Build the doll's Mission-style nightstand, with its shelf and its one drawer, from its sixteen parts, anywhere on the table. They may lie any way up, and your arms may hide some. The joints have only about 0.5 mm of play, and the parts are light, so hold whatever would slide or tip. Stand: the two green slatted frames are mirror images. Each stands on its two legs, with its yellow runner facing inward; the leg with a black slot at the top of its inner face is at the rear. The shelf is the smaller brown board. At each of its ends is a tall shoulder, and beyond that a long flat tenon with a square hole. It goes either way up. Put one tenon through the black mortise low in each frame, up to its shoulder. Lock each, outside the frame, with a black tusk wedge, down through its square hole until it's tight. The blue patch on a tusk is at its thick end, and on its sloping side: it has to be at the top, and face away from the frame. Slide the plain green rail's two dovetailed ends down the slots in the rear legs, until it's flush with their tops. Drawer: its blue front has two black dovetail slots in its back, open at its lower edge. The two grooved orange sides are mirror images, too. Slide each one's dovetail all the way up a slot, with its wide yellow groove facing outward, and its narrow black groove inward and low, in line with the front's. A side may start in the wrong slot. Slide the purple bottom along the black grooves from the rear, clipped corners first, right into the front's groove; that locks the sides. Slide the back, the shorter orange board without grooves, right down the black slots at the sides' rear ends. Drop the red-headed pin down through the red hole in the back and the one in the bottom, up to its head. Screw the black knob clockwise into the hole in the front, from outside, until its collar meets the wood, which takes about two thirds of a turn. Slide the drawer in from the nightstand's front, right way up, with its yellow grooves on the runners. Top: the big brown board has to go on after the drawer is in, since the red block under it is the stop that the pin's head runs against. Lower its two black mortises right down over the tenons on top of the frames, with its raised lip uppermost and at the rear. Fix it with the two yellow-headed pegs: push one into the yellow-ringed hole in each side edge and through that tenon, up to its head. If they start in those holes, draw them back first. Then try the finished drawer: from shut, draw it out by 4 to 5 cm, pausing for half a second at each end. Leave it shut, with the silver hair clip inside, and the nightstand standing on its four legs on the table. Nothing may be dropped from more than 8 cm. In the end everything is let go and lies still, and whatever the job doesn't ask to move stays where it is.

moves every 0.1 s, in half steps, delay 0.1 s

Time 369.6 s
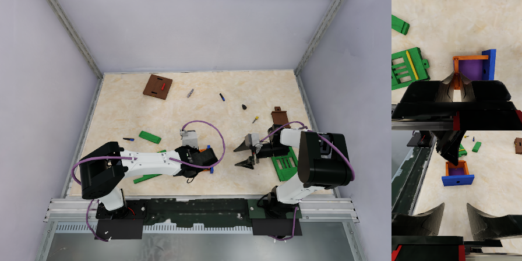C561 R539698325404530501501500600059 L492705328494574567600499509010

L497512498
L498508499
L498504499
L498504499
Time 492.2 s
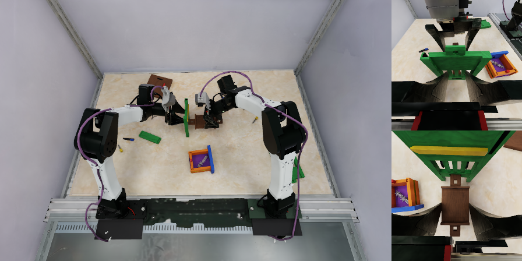C561 R507697372424565499500501600072 L490687371598518497497500400044

L508498496
L508498496
L508498496
L508500496
L506498494
L505498496
L505498496
L505500496
L505500496
L503500495
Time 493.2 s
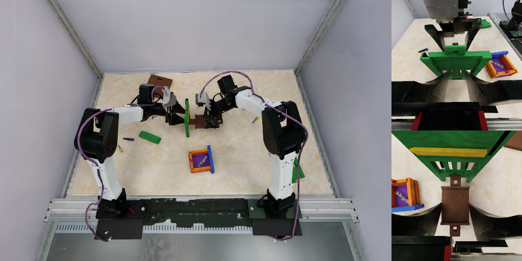C561 R508697372424565499500502600072 L490687371598518497497500400044

L503500495
L503500495
L502500497
L502500497
L502498497
L502500497
L502500497
L502500497
L502498497
R493498500 L502500497
R488498499502502501490
R485498497
R481498497502504501490
R478498497
R473498497502506501490
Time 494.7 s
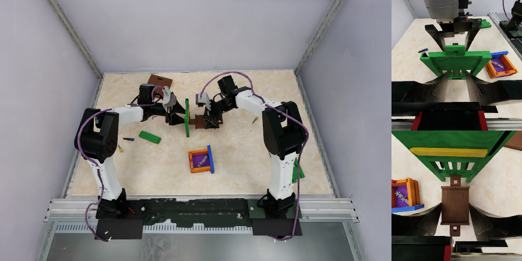C561 R507697371423564500501502600072 L491687371598518497497501400044

R477498499
R482498502
R486496503 L496500502
R488496504 L496500502
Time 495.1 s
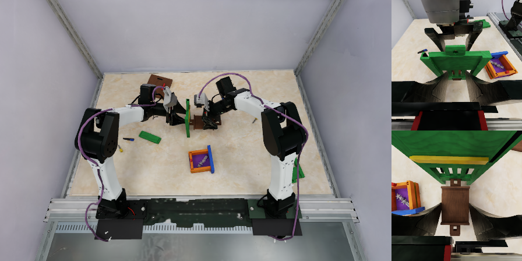C561 R506698371423564501502501600072 L491687371598518496496501400044

R488496504
R488496504
R488496504
R489496505
R489496505
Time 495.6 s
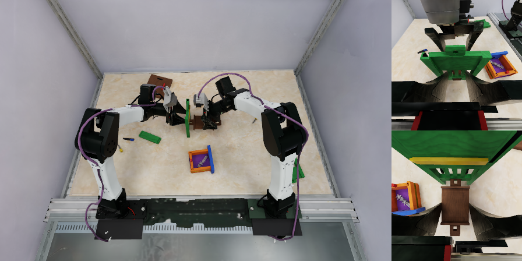C561 R506698370424565502504502600072 L491687371598518496496500400044

R489498505
R489498505
R489498505
R489498505
R485498504
R481498504504500501490
R476498503
R474498502503500499490
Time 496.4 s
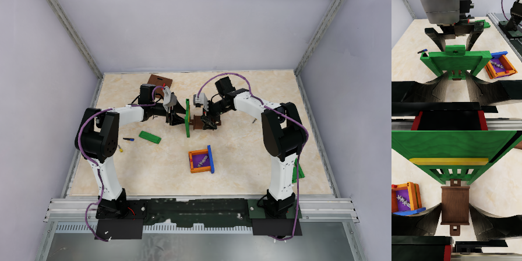C561 R505697370425566502505502600072 L491687371598518496496500400044

R476498503
R479498503
R481498504
R483500503
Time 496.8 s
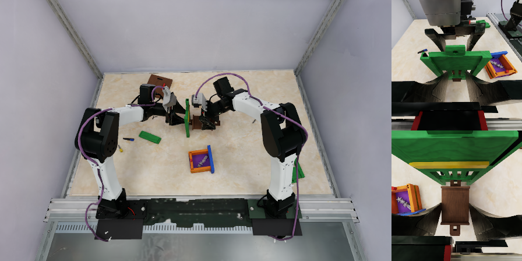C561 R503697370425566503505501600072 L491687370598517495495500400044

R494500506 L498500503
R502500508 L493500507
R503500509 L493500507
R503500509 L493500507
R500500507 L494500508
R499500504 L493500507
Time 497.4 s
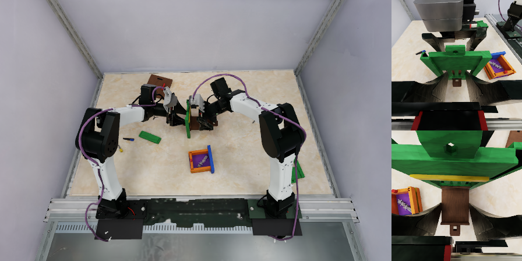C561 R502697370425566502504501600072 L492687370598517494494500400044

L494500506
L497500505
L497500505
L498500503
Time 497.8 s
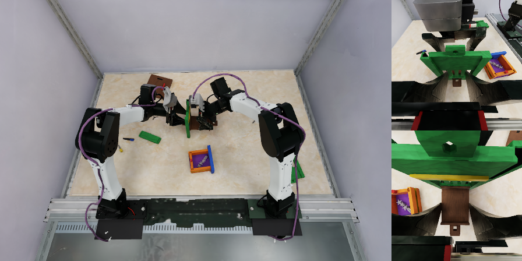C561 R501697370425566502504501600072 L492687370598517495494500400044

L498500503
R500498500501500498515 L498500503
R502498501501500498515 L498500503
R500498500501500498513
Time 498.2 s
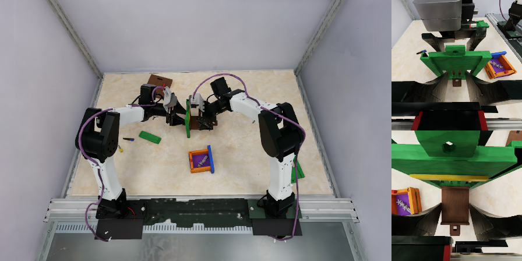C561 R501696371424565503504499600084 L491687370598517495495500400044

R503506492
R506510487
R506510487
R505510489
R506500487
R506490487
R506474487
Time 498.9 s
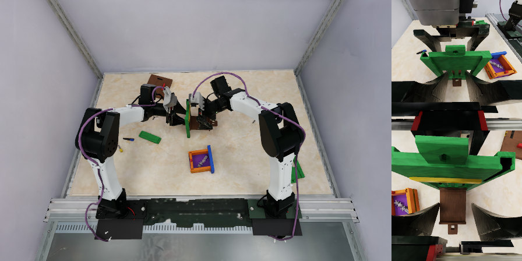C561 R501696371424565504504499600086 L491687370598517495495500400044

R504460491
R503442495
R503430499
R504440498
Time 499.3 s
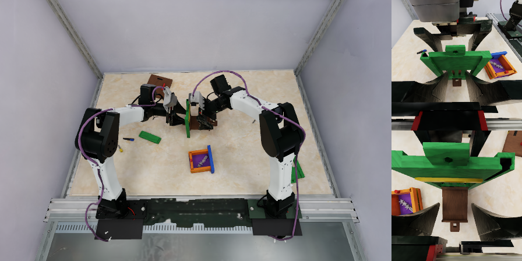C561 R501694371425566502504502600086 L491687371598518495495500400044

R506452494
R504464493
R503470495
R504470498
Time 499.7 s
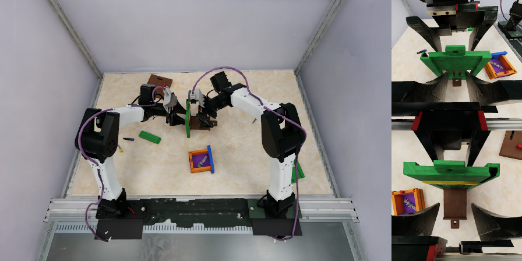C561 R501691370425566501504502600086 L491687371598518495495500400044

R504470498
R503470499
R501476503
R501488503
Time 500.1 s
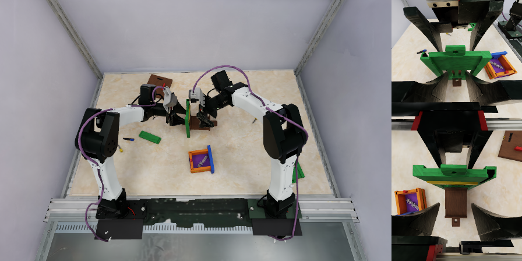C561 R502687370424565503504500600086 L491687371598518495495500400044

hold
R501510498
R501510498
R501510498
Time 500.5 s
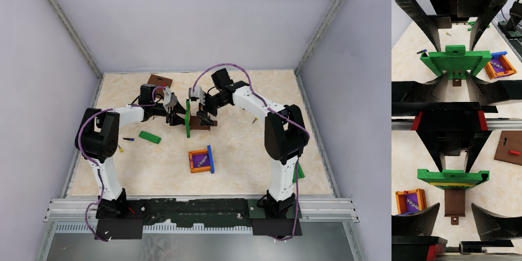C561 R502686371425565503504499600086 L491687371598518495495500400044

R499510497
R499508497
R499508497
R499508497
R499508497
R499508497
R524498492496506499470
R551488486496512499470
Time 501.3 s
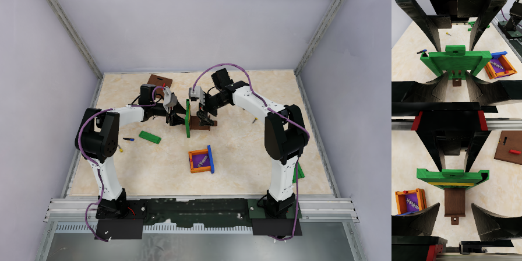C561 R502686371425566504504500600082 L491687371598518495495500400044

R576486474493522496478
R590476466496528495500
R589470471499532494500
R586478469499534494500
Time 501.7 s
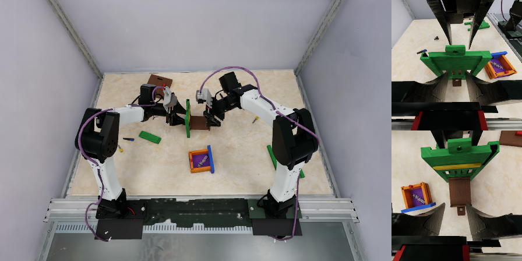C561 R511686365427568507513504599056 L491687371598518495495500400044

R585490470499536494500
R581500472497536493500
R583500476497536493500
R584498479499538494500
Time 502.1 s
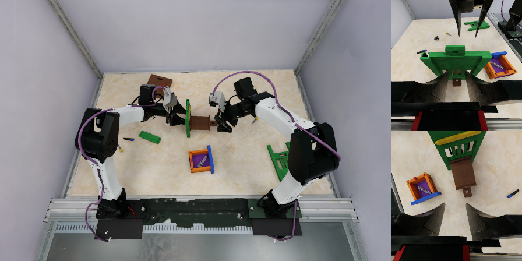C561 R526685358432572517532507595056 L491687371598518495495500400044

R579502479499536494500
R581504472499536494500
R581506472498536492500
R577508475497534493500
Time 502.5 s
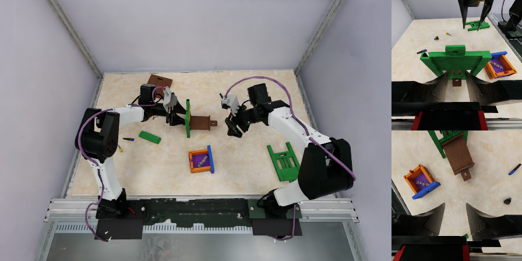C561 R536685353438574526546508588056 L491687371598518495495500400044

R581510472498536492500
R583514466496538492500
R579518464494536491500
R581518462491536492500
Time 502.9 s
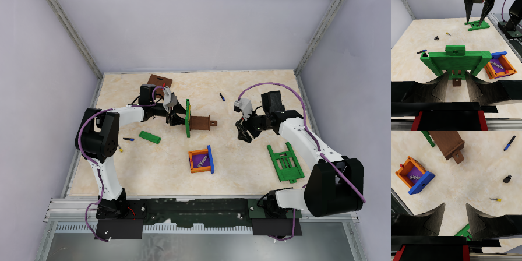C561 R550686348447576537563507577056 L491687371598518495495500400044

R583520459491536492500
R578524459488534492500
R580526453489534491500
R580524453489534491500
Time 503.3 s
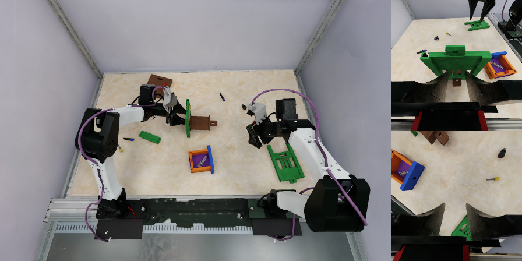C561 R561688343457579544576506565056 L491687371598518495495500400044

R576526455489532491500
R578528451488532492500
R578530451488532492500
R576532452488530492500
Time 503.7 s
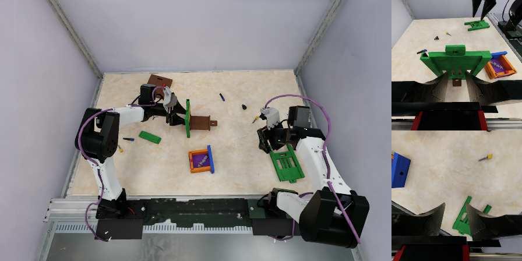C561 R573690337468582548587506549056 L491687371598518495495500400044

R574532451488530489500
R576534452488528489500
R573534452489526491500
R569536455489524491500
